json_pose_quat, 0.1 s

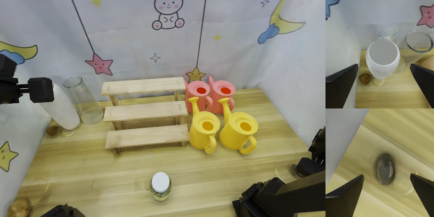R 88 -461 57, -21 -15 -96, -54 84 -1, 74. L 347 358 224, 70 -1 -72, -3 -100 0, 86. Camera -12 13 532, 63 -7 -77, -12 -99 -1
{"right": {"position": [0.088, -0.461, 0.057], "rotation": [0.125, 0.281, -0.951, 0.043], "gripper": 0.074}, "left": {"position": [0.347, 0.358, 0.224], "rotation": [0.003, 0.926, -0.013, 0.377], "gripper": 0.086}}

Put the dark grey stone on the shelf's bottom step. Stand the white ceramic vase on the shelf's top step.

{"left": {"position": [0.347, 0.358, 0.223], "rotation": [0.003, 0.926, -0.013, 0.376]}}
